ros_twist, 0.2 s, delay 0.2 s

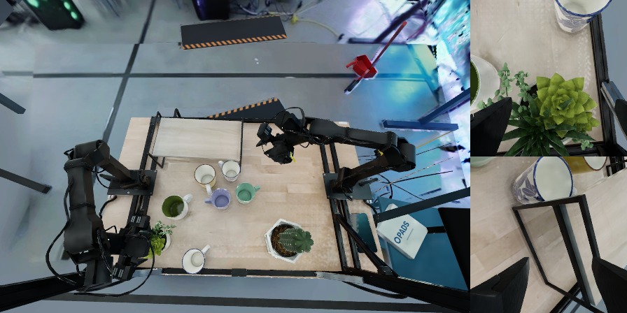R 104 -87 220, 7 64 -77, 35 70 62, 47. L -266 319 189, -4 -36 -93, -99 13 -1, 80. Camera -253 20 932, 41 0 -91, 2 -100 0

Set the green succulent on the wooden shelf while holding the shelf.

right_twist: {linear: {x: 0.086, y: 0.053, z: 0.015}, angular: {x: -0.25, y: -0.20, z: 0.36}}
right_gripper: {position: 0.046}
left_twist: {linear: {x: 0.000, y: -0.001, z: -0.001}, angular: {x: 0.01, y: 0.01, z: 0.03}}
left_gripper: {position: 0.080}
